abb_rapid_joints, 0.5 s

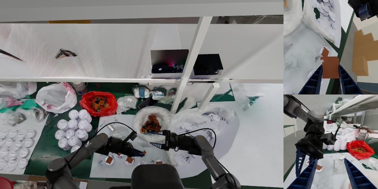R joints -19 -45 29 -78 34 -63 -23, 356 -57 205, 17 99 0, 99 -17 1, 57. L joints -42 52 -62 -89 -48 -50 -50, 278 11 128, -17 -87 -46, -59 -29 76, 31. Camera 72 7 1299, 47 0 -88, -3 -100 -1
T_ROB_R: MoveAbsJ [-19.1,-44.7,29.2,-77.9,34.2,-63.0,-22.9], vmax, fine, tool0;
T_ROB_R: g_MoveTo 56.6;
T_ROB_L: MoveAbsJ [-42.1,52.1,-61.8,-88.8,-47.9,-49.8,-50.0], vmax, fine, tool0;
T_ROB_L: g_MoveTo 30.8;

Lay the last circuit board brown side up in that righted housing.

T_ROB_R: MoveAbsJ [-19.1,-44.7,29.2,-77.7,34.2,-63.1,-22.9], vmax, fine, tool0;
T_ROB_R: g_MoveTo 56.9;
T_ROB_L: MoveAbsJ [-50.9,56.9,-75.3,-105.6,-73.4,-35.6,-63.7], vmax, fine, tool0;
T_ROB_L: g_MoveTo 20.3;
